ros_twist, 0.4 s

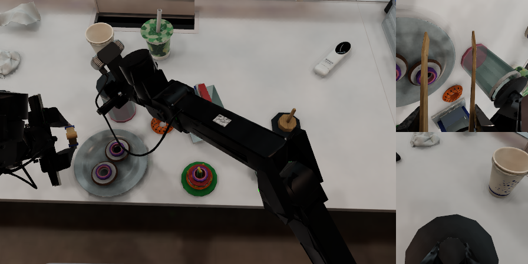R 457 189 135, 56 66 -50, 77 -64 0, 20. L 304 257 148, 53 -19 -82, 84 23 49, 44. Camera 8 -6 737, 47 -1 -88, 1 -100 2

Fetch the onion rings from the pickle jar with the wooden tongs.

right_twist: {linear: {x: 0.000, y: 0.000, z: -0.018}, angular: {x: 0.00, y: 0.00, z: 0.00}}
right_gripper: {position: 0.008}
left_twist: {linear: {x: 0.000, y: 0.000, z: 0.000}, angular: {x: 0.00, y: 0.00, z: 0.00}}
left_gripper: {position: 0.042}
